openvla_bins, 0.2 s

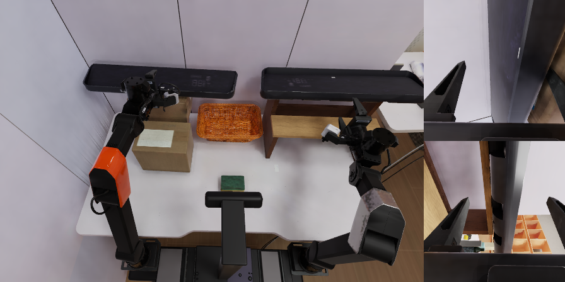R 463 -104 776, 3 -84 55, 0 -55 -84, 92. L -204 -210 840, 11 -64 76, 0 76 64, 93. Camera 901, -1 -55 -84

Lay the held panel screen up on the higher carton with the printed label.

128 128 128 128 128 128 255 127 135 123 128 128 128 255
